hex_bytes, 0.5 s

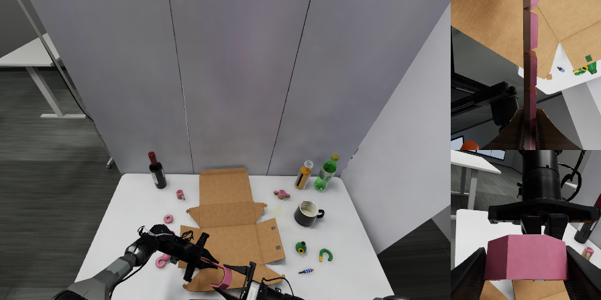R 1 728 184, -92 6 39, 36 -26 90, 59. L -33 770 239, 75 65 -12, 37 -26 89, 8. Camera 945, 1 71 71, 100 -1 0

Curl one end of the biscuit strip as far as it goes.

8048097F97EA8037FE8087FD7FB8018067FE806FFF
